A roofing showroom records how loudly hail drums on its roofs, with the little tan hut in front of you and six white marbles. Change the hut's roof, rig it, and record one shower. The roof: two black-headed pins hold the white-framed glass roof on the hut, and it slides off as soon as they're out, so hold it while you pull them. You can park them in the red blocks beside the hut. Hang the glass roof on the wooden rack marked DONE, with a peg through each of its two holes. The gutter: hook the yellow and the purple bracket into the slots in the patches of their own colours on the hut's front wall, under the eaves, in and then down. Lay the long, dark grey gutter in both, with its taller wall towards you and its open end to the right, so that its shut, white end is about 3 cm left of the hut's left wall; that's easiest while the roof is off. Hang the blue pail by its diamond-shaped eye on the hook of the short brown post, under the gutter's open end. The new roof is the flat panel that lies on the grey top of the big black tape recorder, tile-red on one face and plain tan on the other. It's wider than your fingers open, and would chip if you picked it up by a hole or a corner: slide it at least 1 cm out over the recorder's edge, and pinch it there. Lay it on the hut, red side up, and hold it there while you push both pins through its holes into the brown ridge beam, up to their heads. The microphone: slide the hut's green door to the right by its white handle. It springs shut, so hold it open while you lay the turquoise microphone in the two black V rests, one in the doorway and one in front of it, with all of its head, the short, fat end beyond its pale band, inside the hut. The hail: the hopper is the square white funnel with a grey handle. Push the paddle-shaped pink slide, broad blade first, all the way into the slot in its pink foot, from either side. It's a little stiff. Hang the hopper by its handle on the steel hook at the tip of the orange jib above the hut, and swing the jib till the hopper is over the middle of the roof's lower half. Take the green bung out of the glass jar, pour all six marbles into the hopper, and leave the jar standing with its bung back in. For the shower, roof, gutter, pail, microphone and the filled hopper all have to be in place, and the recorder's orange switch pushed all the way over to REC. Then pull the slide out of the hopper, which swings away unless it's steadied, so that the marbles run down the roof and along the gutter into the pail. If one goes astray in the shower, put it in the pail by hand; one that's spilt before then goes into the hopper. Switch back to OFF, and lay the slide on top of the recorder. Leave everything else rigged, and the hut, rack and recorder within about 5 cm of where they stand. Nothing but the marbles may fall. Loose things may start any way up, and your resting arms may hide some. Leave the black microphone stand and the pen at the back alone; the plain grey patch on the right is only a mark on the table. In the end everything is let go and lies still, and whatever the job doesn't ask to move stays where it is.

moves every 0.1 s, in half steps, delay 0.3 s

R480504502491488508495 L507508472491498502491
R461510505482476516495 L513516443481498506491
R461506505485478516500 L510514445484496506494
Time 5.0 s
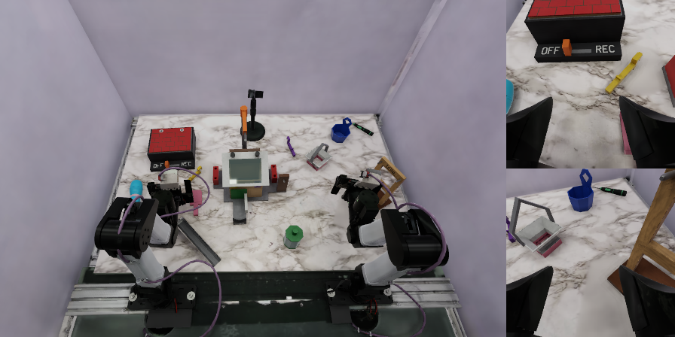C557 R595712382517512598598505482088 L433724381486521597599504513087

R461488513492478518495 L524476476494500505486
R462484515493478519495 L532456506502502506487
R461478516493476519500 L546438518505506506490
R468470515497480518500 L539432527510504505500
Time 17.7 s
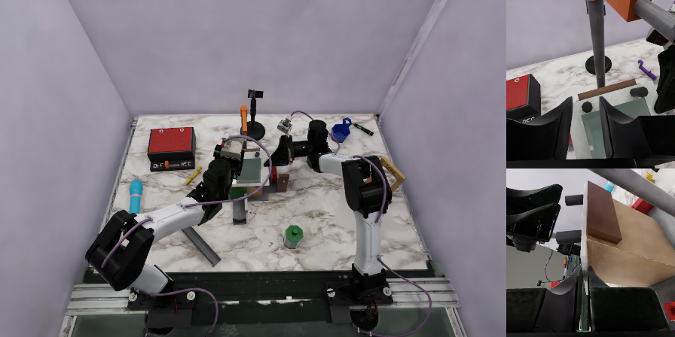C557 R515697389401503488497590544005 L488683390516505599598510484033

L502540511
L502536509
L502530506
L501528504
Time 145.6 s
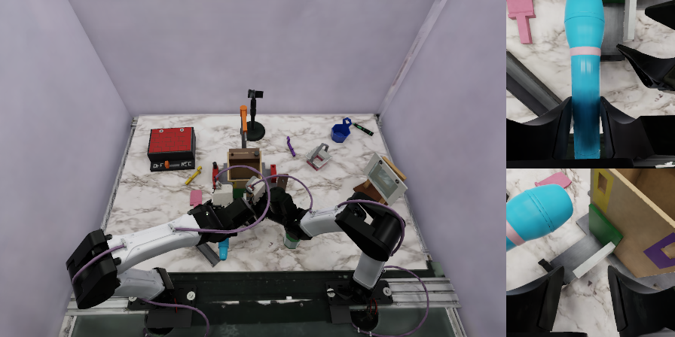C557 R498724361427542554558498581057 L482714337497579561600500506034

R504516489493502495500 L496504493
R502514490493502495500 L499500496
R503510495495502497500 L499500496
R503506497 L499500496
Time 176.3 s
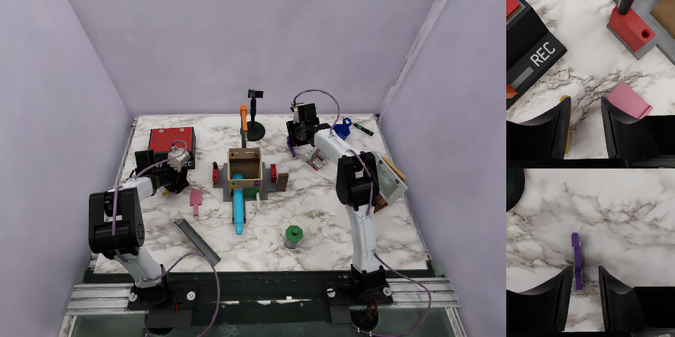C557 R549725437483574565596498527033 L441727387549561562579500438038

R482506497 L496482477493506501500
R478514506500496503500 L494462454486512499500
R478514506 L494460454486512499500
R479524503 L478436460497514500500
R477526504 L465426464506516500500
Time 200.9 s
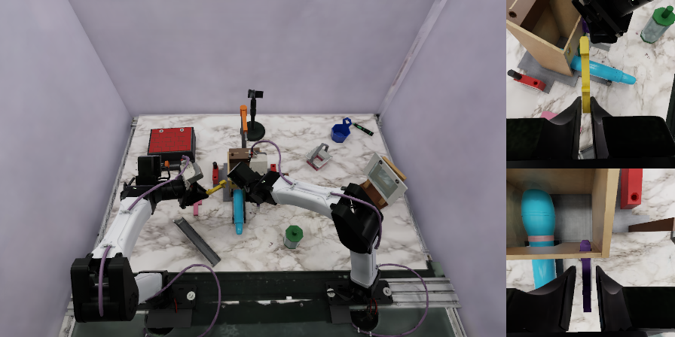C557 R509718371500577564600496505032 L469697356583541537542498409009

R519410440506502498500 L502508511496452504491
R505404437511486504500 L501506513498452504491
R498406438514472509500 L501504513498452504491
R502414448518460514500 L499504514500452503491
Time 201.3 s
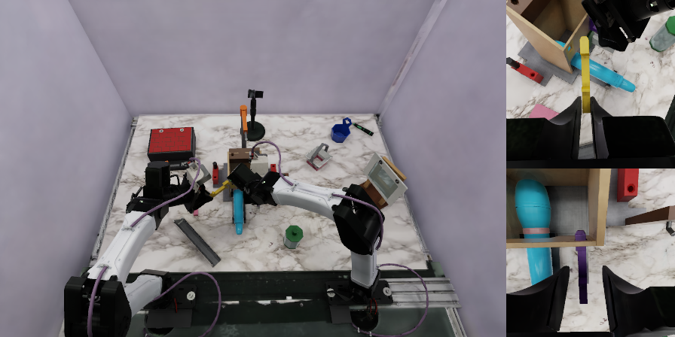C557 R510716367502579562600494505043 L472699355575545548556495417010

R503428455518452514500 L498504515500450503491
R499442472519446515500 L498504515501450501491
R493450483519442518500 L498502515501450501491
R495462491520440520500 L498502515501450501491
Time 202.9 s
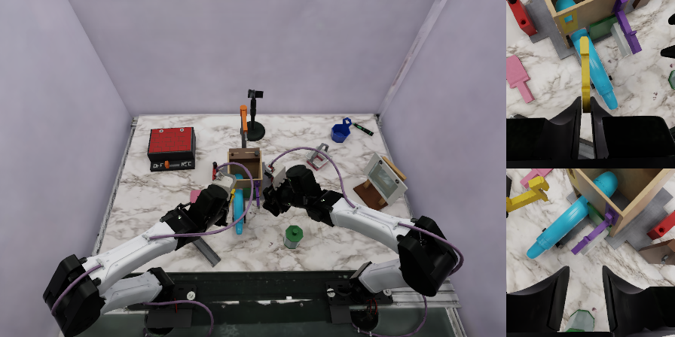C557 R517707358432559544559507580043 L484708348529564571594495466009

R493476495524436524500 L502490509504452502491
R497472503523444523500 L501492507504452502491
R502470511520454520500 L501492507505454503491
R495466510516466515500 L497488508508462501491
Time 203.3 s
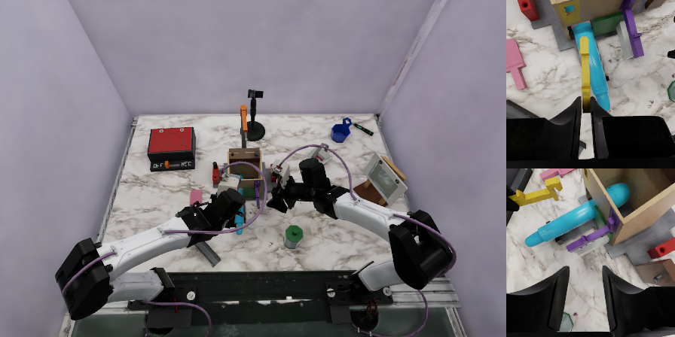C557 R519708361419551529537507593043 L487710346516568572598496481010

R491462502513476512500 L499490511508468503491
R488468489508482509500 L501492513510472505491
R490476485502486506500 L505490514510478505491
R491480487501490504500 L499488520511484504491
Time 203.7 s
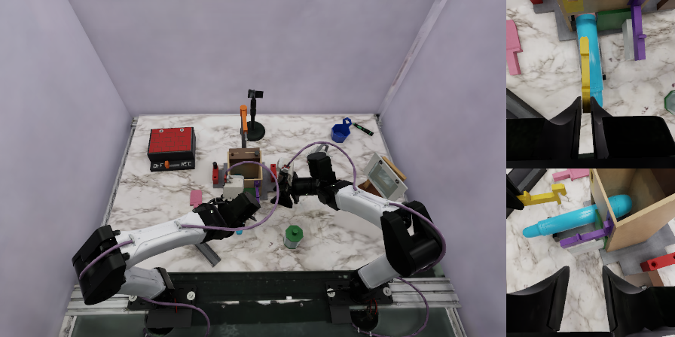C557 R521708364412544519522502598043 L490712345504571570600498496010

R492480488501492504500 L490484528513488502491
R492480488500492506500 L488480535513490502491
R492482488500492506500 L489480539513492502491
R492480488500492506500 L490482543511492501491
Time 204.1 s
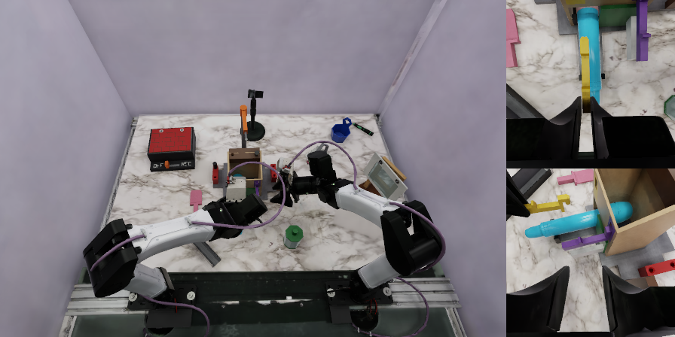C557 R521707364411542516518500598043 L491714344499573568600500502009

R492482488500492503500 L495482539511496501491
R494482490500494503500 L501480534513498499491
R494482490500494503500 L505478527513498499491
R492482491501494504500 L507478523511498498491
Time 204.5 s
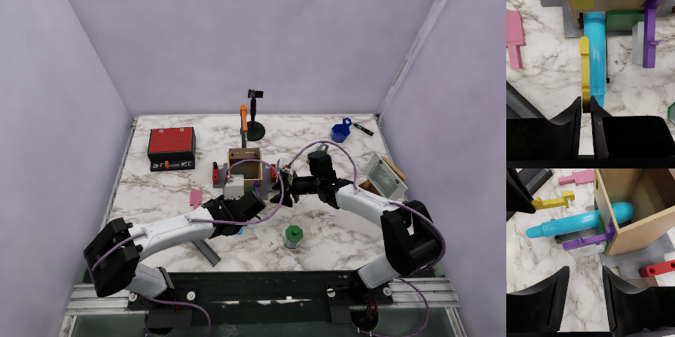C557 R520707364411542516517500598043 L489714346496573568600501505009

R492482491501494504500 L507478523511498498491
R493482493501494504500 L506480522511496498491
R493482493501494504500 L504480523511496498491
R493482493501494504500 L504480523511496498491
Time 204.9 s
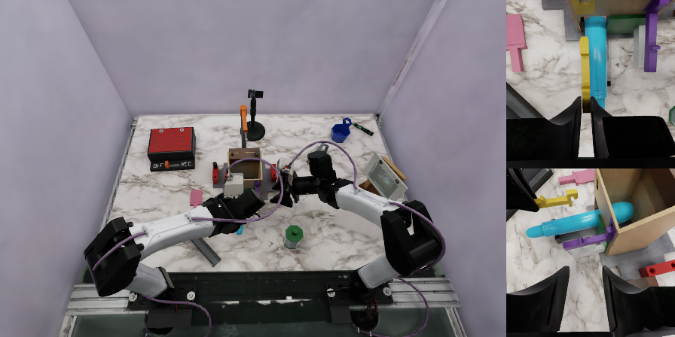C557 R520707364411542516517500598043 L489714347496573568600501504009

R492482491501494504500 L504478523511496498491
R492482491501494504500 L504478523511496498491
R492482491501494504500 L504478523511496498491
R493482493501494504500 L504480523513496499491
R493480493501494504500 L503480521513496499491
R495482494501494504500 L502482520513496499491
R495482494500494503500 L499484520511496501491
R495482494500494503500 L499484520511496501491
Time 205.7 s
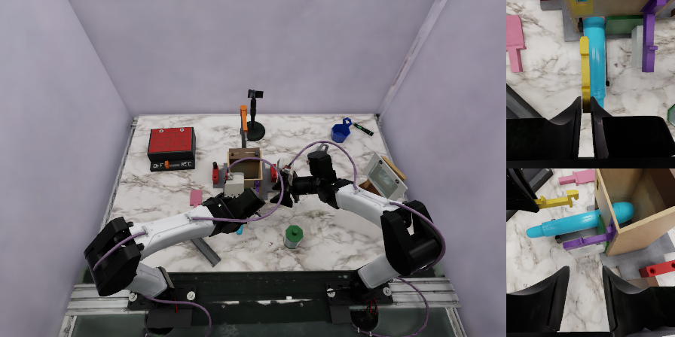C557 R520707363411542515517500599043 L489714348497573568600501504009

R493482493 L497484518511496501491
R495486491 L497484518511496501491
R495488491 L497484518511496501491
R496486493 L497484518511496501491
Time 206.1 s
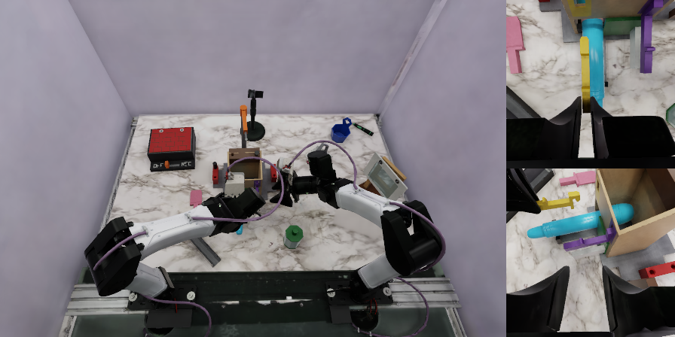C557 R520706364410542515517500599043 L490714348497573568600501503009

R495486491 L497484518511496501491
R496486493 L497484518511496501491
R496486493 L496484517510496499491
R496486493 L498488513508496501491
R495486491 L498490510506496500491
R495486491 L500492506
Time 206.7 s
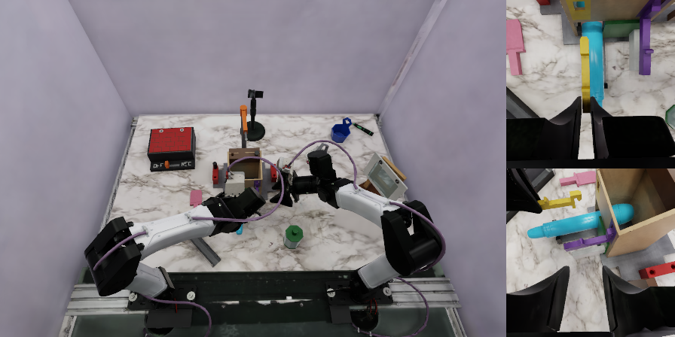C557 R520706363410542515516500599043 L490713349497572570600501504009

R495486494 L500494503
R496488496 L499496501
R496488496
R497488497
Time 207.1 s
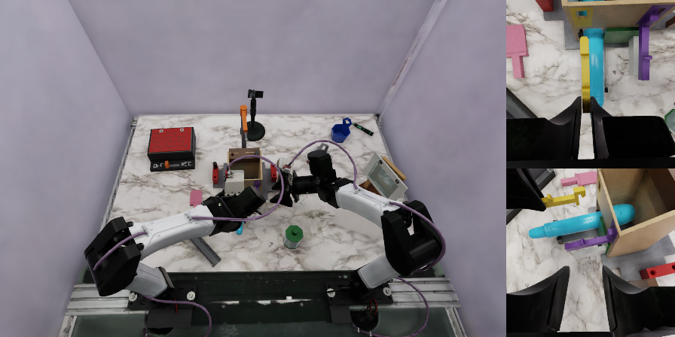C557 R520706363410542514516501599043 L490712350496570571600501505009

R498488494
R499488496 L499496508
R498490494 L498494515
R496488496 L496494520
R496488496 L498498515
R496488496 L501502513
R497488497 L503502513
R497488497 L502502517
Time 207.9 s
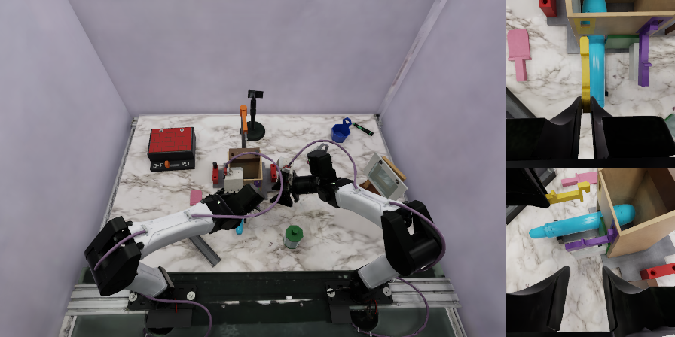C557 R520706363410542514516501599043 L489711352495569572600500506009

R497488497 L503502513
R499490496 L507502507
R499490496 L508504501497504497491
R499490496 L510504499497504497491
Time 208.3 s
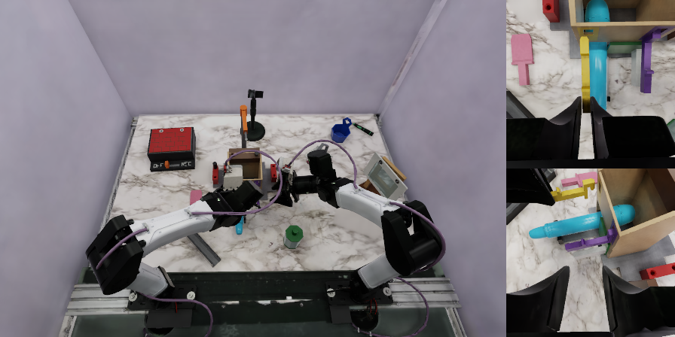C557 R520706363410542514516501599043 L488711355494569572600502507009

R497490497 L509504498497504497491
R497490497 L507504499497504497491
R497490497 L506504498
R497490497 L506506498
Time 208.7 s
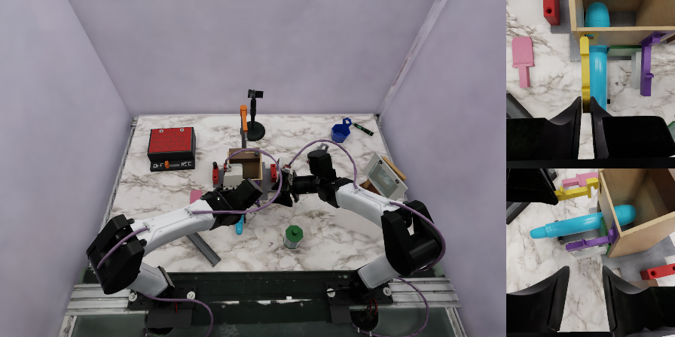C557 R520706363410541513515501599043 L488711355494568573600501507009

R499492496 L506506498
R500492497 L506506495496504498491
R500492497 L506506495496504498491
R499492496 L506506495496502498491
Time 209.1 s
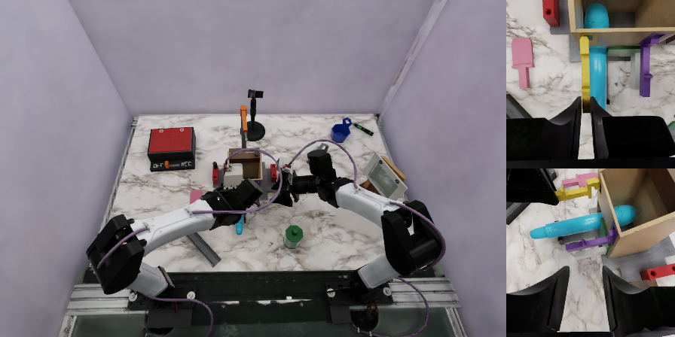C557 R520706363410541514515501599043 L488710356494568573600501507009

R497492497 L504506496495502497491
R497492497 L504506496495502497491
R499492496 L506506495495502497491
R500492497 L506506495495504497491
R500492497 L506506495496504498491
R497492497 L507506493496504498491
R497492497 L506506495496504498491
R499492496 L506506495496504498491
R500492497 L506506495495504497491
R497492497 L506506495495504497491
R497492497 L507506493495504497491
R499492496 L507506493496504498491
R500492497 L507506493
R500492497 L507506493
R499492499 L510508491493504495491
R497492497 L513510488492506494491
R497492497 L512508489493506495491
R499492496 L510508491493504495491
R500492497 L506504495496502498491
R500492497 L501502499500500500491
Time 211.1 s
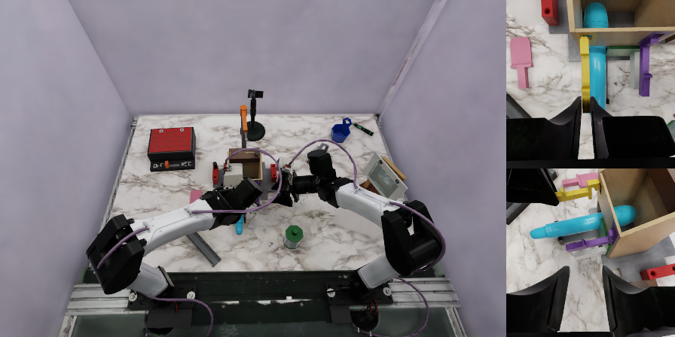C557 R520706363410541513515501599043 L489711356495569572600501506009

R500492497
R497492497
R497492497
R497492497
R499492499
R499492499
R499492499
R499494499
R501494499
R501494499
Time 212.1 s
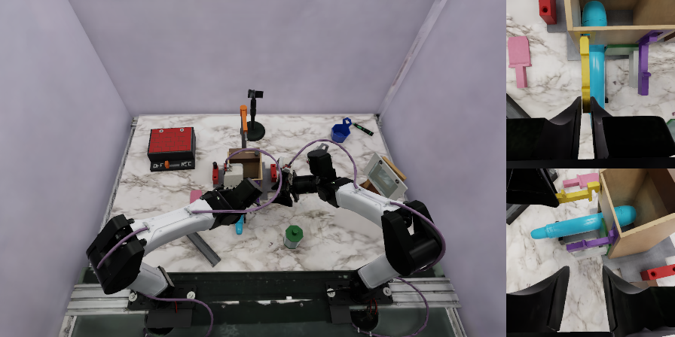C557 R520706363410541513515501599043 L489711355496569572600500506009

R500494500
R500494500
R500494500
R500494500
R500494500
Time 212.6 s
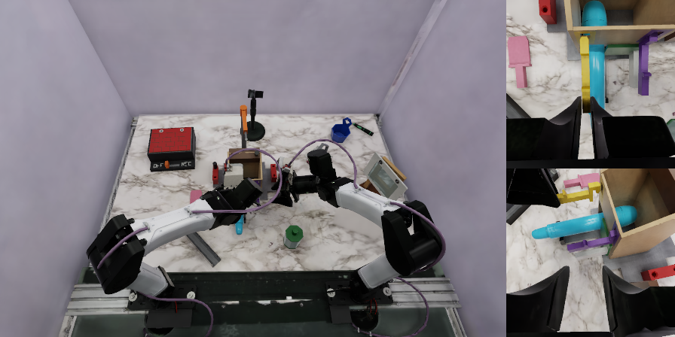C557 R520705363410541513515501599043 L489711355496569572600500506009

R500494500
R500494500
R500496500
R500496500
R500496500
hold
R500496500
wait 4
L500502503
L501502507
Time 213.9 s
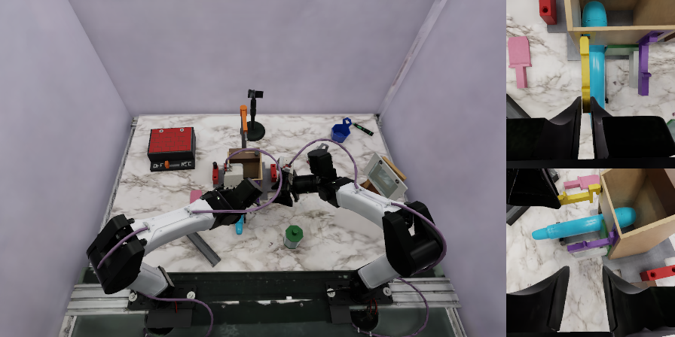C557 R520705363410541513514501599043 L489711355496569572600500506009

L502502506
L501500504
L501498504
L503496503
L500496503
L500496503
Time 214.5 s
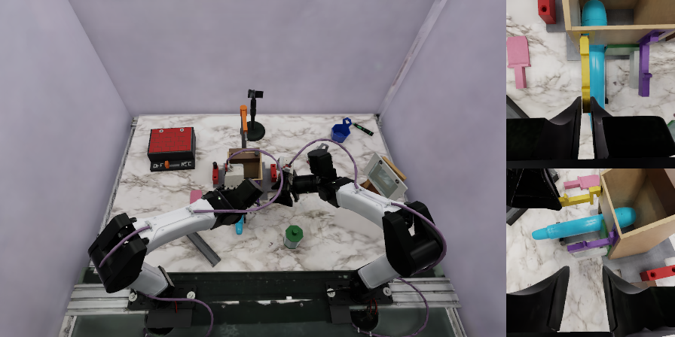C557 R520705363410541513514501599043 L489712356495569572600501506009

L500496503
L500496503
L500496503
L500496503
hold
L501496501
L503496500
L503496500
L503496500
